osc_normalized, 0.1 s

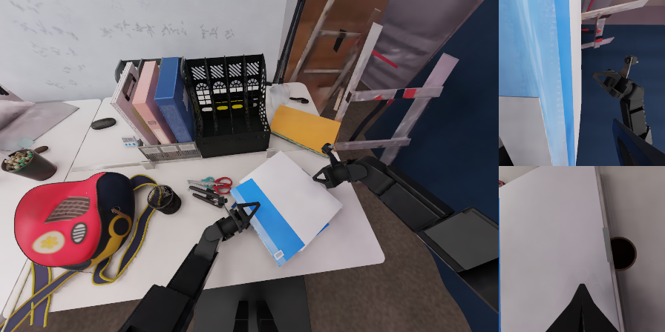R 492 -228 110, 21 49 -85, 51 -79 -34, 0. L 388 -4 76, 56 -83 -7, 5 -5 100, 68. Base. Camera 218 25 673, 50 -1 -87, 0 -100 1

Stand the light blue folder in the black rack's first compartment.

[0.000, 0.000, 0.000, 0.000, 0.000, 0.000, 1.00, 0.013, -0.015, 0.002, 0.000, 0.000, 0.000, -0.32, 0.000, 0.000, 0.000]
